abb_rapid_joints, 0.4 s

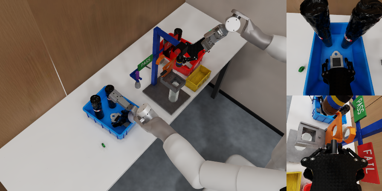R joints 53 32 -36 -73 -4 0 62, 597 -99 246, 42 70 -58, 82 -2 57, 16. L joints -53 12 49 -35 -68 30 28, 682 231 20, 63 11 -77, 17 -99 0, 72. Camera 168 610 1183, 37 -40 -84, -73 -68 0
T_ROB_R: MoveAbsJ [52.6,32.2,-36.0,-72.9,-3.5,0.5,62.1], vmax, fine, tool0;
T_ROB_R: g_MoveTo 15.9;
T_ROB_L: MoveAbsJ [-53.4,11.6,49.2,-35.3,-68.4,29.5,28.2], vmax, fine, tool0;
T_ROB_L: g_MoveTo 71.6;

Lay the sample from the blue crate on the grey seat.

T_ROB_R: MoveAbsJ [52.4,32.4,-35.9,-73.2,-3.5,0.5,61.8], vmax, fine, tool0;
T_ROB_R: g_MoveTo 47.6;
T_ROB_L: MoveAbsJ [-53.4,11.6,49.2,-35.3,-68.4,29.4,28.2], vmax, fine, tool0;
T_ROB_L: g_MoveTo 14.1;
